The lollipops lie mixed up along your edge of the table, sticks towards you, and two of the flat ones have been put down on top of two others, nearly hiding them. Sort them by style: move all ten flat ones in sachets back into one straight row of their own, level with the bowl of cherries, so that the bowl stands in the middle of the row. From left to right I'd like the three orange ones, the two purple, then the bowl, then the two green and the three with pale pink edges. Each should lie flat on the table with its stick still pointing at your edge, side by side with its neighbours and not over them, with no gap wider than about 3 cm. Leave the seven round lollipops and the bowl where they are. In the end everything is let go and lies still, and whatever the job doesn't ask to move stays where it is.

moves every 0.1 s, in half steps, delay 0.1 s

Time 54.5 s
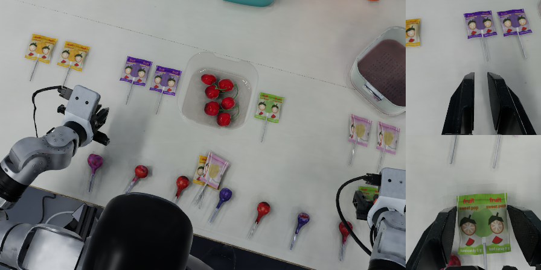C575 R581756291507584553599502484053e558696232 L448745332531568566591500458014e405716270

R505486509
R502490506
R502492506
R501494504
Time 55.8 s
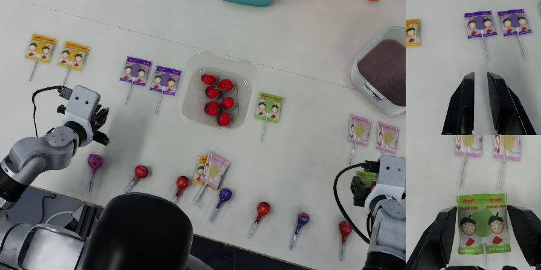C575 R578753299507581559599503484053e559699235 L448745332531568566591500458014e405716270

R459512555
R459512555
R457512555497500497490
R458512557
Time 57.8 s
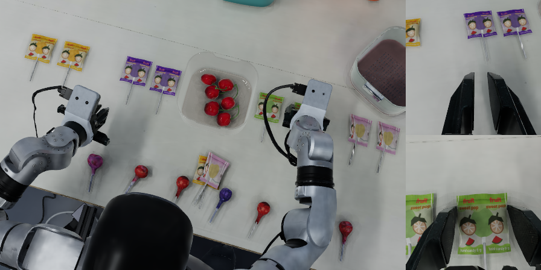C575 R552763337517581556595501469053e543714269 L448745332531568566591500458014e405716270

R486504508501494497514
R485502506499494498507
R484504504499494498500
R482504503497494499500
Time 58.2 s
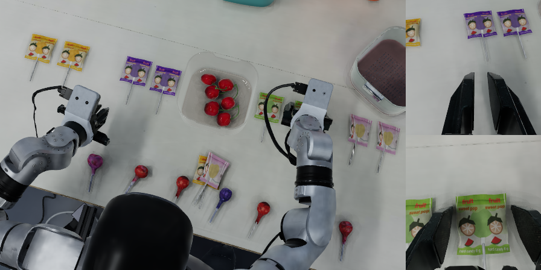C575 R552763338518580558595501468061e543715269 L448745332531568566591500458014e405716270

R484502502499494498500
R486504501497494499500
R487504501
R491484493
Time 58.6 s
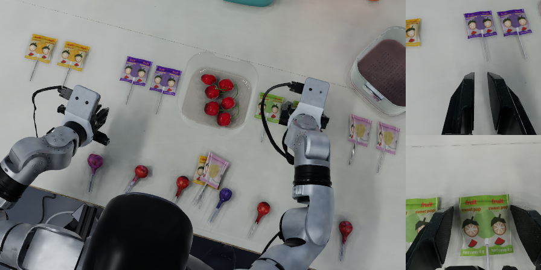C575 R551763339518580558596500470060e542715269 L448745332531568566591500458014e405716270

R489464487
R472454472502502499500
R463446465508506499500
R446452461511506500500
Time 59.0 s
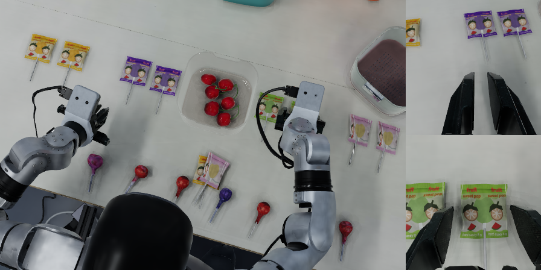C575 R547761333518582554596498471060e543717267 L448745332531568566591500458014e405716270

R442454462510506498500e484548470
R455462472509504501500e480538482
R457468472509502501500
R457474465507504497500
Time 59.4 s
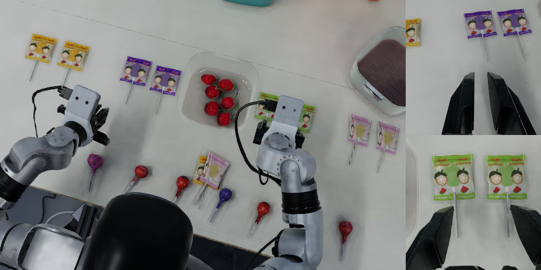C575 R537757326520581556595498469060e541725261 L448745332531568566591500458014e405716270

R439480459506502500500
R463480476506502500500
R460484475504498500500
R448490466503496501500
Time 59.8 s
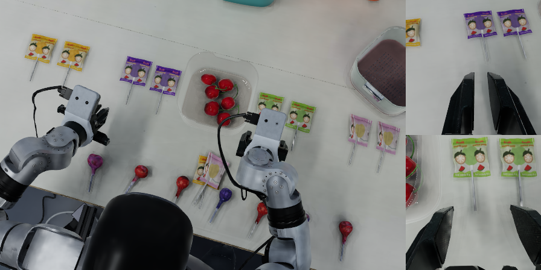C575 R529755319521580557595497469060e538730257 L448745332531568566591500458014e405716270

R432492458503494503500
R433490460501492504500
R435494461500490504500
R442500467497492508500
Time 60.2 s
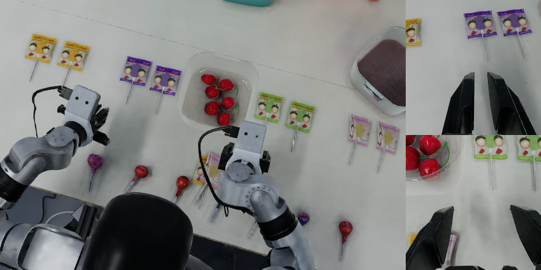C575 R519753313519578559597497474060e539729256 L448745332531568566591500458014e405716270

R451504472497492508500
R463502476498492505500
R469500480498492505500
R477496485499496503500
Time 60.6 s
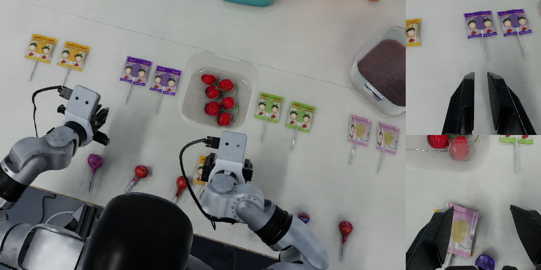C575 R510754308512580559598499481060e543725258 L448745332531568566591500458014e405716270

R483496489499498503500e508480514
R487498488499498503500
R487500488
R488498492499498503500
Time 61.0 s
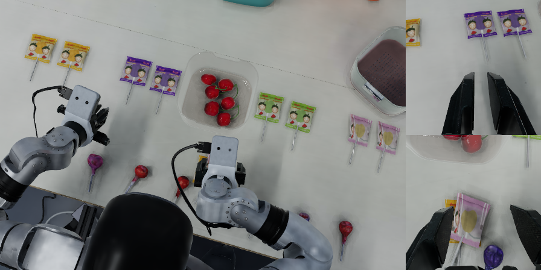C575 R506753306509580559599500485060e544722260 L448745332531568566591500458014e405716270

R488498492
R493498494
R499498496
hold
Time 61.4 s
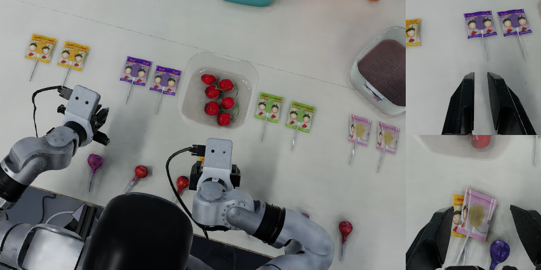C575 R504753305507580559599500488060e544721262 L448745332531568566591500458014e405716270

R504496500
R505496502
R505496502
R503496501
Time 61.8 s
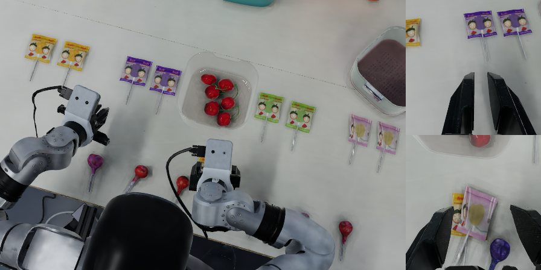C575 R504753305508581559599500487060e544720262 L448745332531568566591500458014e405716270

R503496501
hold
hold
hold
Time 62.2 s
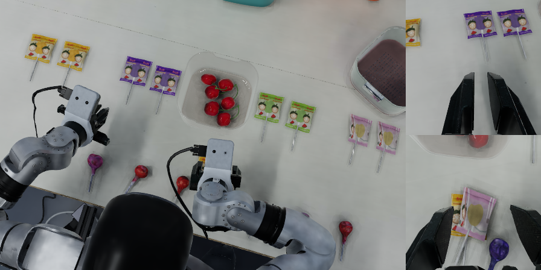C575 R504753305508580559599500486060e544720262 L448745332531568566591500458014e405716270

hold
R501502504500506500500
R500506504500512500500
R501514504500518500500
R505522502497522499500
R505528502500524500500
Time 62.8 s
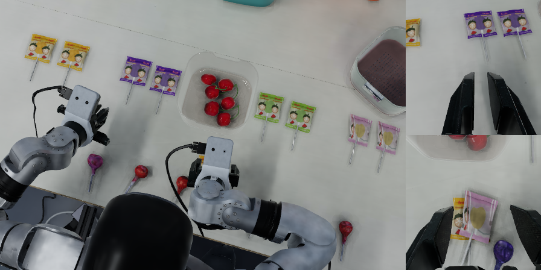C575 R504753306511580559598501479060e544717266 L448745332531568566591500458014e405716270

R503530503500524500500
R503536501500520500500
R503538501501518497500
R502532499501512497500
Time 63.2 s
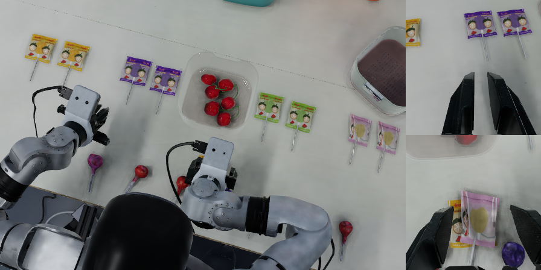C575 R504758306519581556594501467060e542715270 L448745332531568566591500458014e405716270

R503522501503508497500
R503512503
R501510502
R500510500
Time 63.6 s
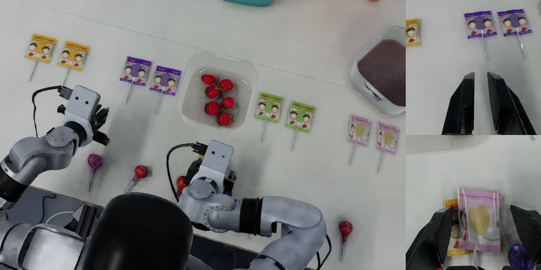C575 R505762306522580556593500462060e540716270 L448745332531568566591500458014e405716270

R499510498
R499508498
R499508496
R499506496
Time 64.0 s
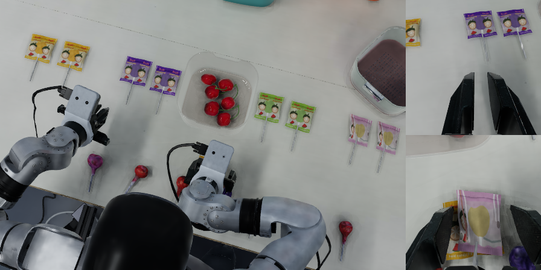C575 R505762307523579557592501462060e540717270 L448745332531568566591500458014e405716270

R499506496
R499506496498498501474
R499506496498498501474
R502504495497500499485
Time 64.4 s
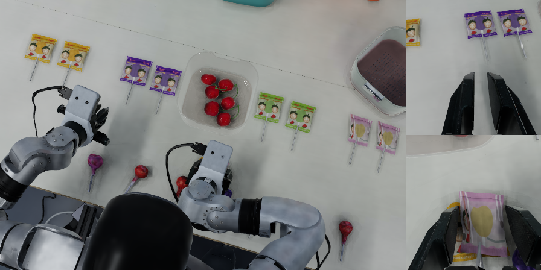C575 R504762307521579557593502463049e539717270 L448745332531568566591500458014e405716270

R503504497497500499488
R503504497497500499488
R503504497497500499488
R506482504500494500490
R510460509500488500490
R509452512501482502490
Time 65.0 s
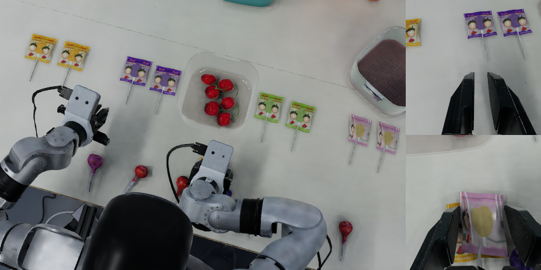C575 R505762307522580556593500465047e541716270 L448745332531568566591500458014e405716270

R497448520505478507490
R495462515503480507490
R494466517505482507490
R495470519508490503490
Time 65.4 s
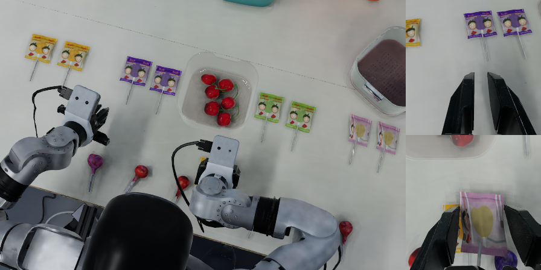C575 R507757307515582556597500474047e545714267 L448745332531568566591500458014e405716270

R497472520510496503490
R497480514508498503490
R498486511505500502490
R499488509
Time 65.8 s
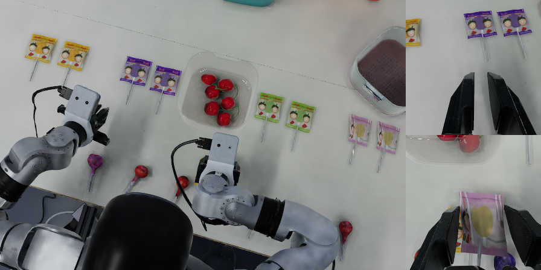C575 R506755308512581557598501478047e545716265 L448745332531568566591500458014e405716270

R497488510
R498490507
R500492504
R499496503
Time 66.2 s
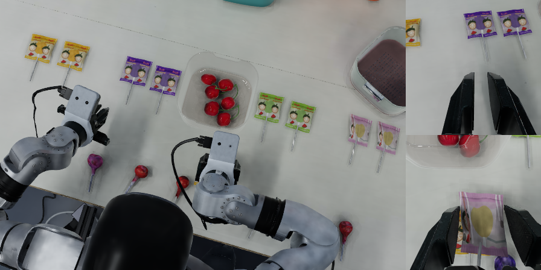C575 R506754309512580559597502478047e545716265 L448745332531568566591500458014e405716270

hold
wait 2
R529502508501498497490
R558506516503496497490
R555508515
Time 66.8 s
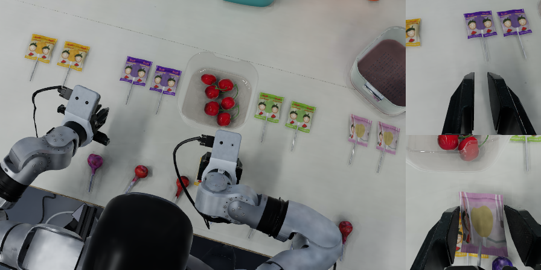C575 R509754310512579560598502479047e547715264 L448745332531568566591500458014e405716270

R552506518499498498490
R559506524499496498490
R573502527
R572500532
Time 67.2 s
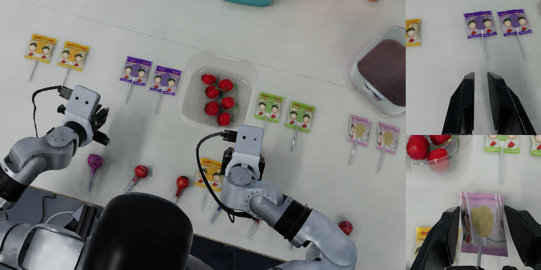C575 R518755312511579560598501480047e551713258 L448745332531568566591500458014e405716270

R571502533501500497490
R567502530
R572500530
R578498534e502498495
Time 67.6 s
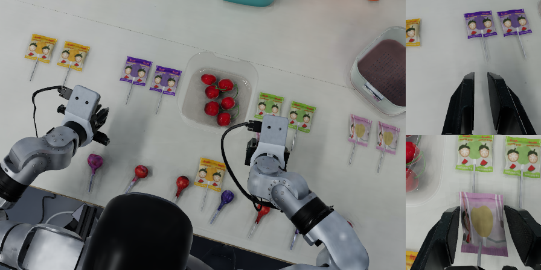C575 R531755318511579560598500482047e554708256 L448745332531568566591500458014e405716270

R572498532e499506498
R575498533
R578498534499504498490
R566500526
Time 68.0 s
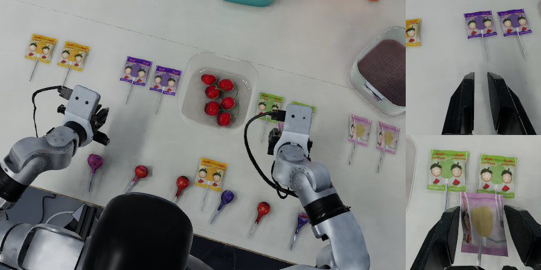C575 R542756324511579560598500482047e554707256 L448745332531568566591500458014e405716270

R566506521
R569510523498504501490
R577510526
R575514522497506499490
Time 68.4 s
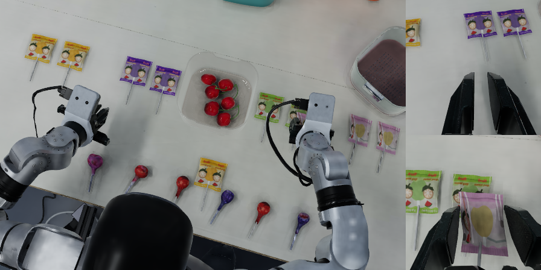C575 R552756329511579560598501481047e553706260 L448745332531568566591500458014e405716270

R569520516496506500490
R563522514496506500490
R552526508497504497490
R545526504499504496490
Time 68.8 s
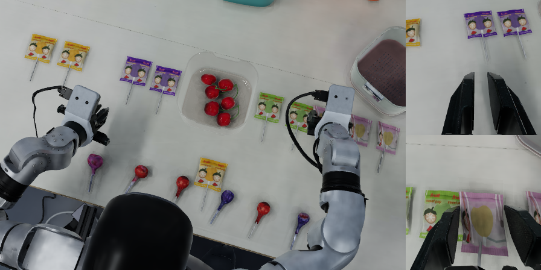C575 R561759333510580559598503480047e550705265 L448745332531568566591500458014e405716270

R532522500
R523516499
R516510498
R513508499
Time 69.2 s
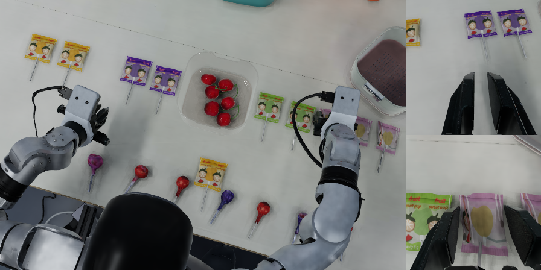C575 R565763334511580559598503479047e547706268 L448745332531568566591500458014e405716270

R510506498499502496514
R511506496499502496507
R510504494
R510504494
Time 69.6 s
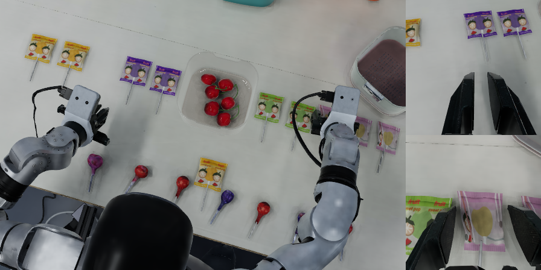C575 R564763335511580560598503479054e547707269 L448745332531568566591500458014e405716270

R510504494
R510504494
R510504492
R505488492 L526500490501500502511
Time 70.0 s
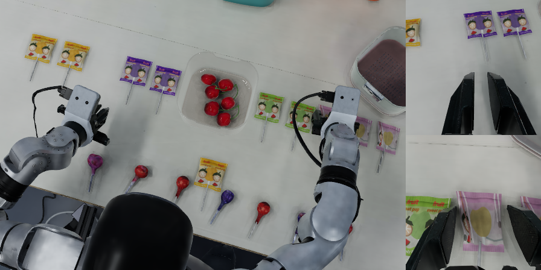C575 R565763335511579560598502479053e547707269 L448745332531568566591500458014e405716270

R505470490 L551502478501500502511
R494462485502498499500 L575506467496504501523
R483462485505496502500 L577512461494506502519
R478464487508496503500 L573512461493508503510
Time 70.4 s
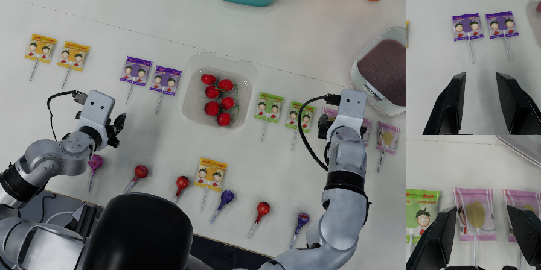C575 R568760331515580558597498478053e550705266 L454744330529568567591501459032e409720273

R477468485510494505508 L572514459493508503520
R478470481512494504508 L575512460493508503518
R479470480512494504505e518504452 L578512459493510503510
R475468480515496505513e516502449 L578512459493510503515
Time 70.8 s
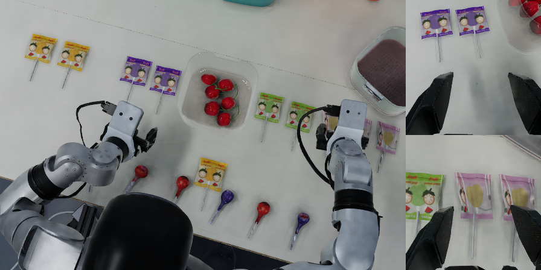C575 R567757325514580559598498480060e555703257 L467746325531570565590501456059e417726278

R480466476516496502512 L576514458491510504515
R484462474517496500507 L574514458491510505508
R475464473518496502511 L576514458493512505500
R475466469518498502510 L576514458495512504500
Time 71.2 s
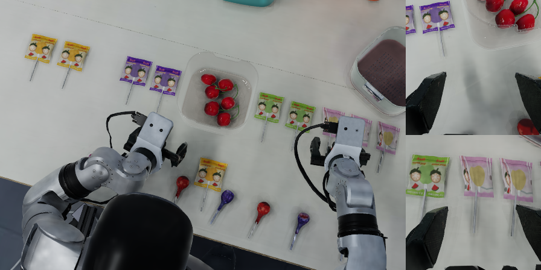C575 R564755317512577563598499482074e558702246 L482747318533573560587500451074e429730282

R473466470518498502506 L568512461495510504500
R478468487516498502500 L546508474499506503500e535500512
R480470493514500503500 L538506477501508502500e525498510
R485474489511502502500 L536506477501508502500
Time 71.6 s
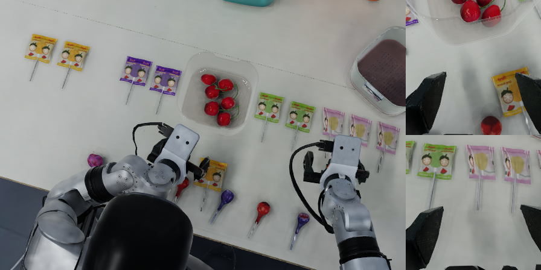C575 R561753310512574567598500482082e559698238 L492749312535575556585500447074e438732283

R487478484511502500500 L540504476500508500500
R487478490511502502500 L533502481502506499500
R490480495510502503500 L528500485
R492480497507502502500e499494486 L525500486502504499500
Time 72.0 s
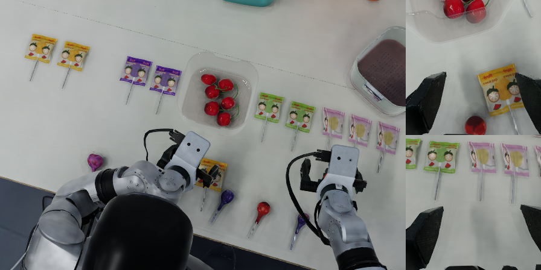C575 R559751306513572569598501481082e559694234 L497751309536576555584500445074e442733283

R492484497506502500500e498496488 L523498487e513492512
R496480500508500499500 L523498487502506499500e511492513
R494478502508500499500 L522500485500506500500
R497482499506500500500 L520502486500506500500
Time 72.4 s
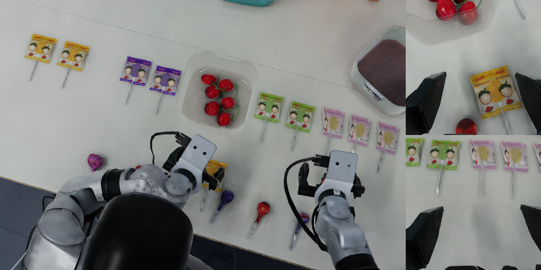C575 R559750304514571569598501480082e558692232 L500751308535576555583501445074e443732285

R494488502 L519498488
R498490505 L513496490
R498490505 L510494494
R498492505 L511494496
